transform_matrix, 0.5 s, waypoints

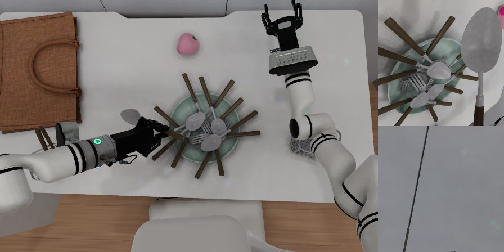R 600 -203 180, 99 12 -5, 13 -96 24, 62. L 273 90 213, 33 -69 -64, 82 -13 56, 12. Camera 158 -9 889, 18 6 -98, -1 -100 -6
right matrix: 0.021 0.129 0.991 0.600 0.240 -0.963 0.120 -0.203 0.971 0.235 -0.051 0.180; gripper: 0.062
left matrix: 0.474 0.816 0.330 0.273 0.711 -0.134 -0.691 0.090 -0.519 0.562 -0.643 0.213; gripper: 0.012

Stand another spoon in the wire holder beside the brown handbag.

left matrix: 0.446 0.806 0.389 0.274 0.695 -0.038 -0.718 0.114 -0.564 0.590 -0.578 0.224; gripper: 0.010
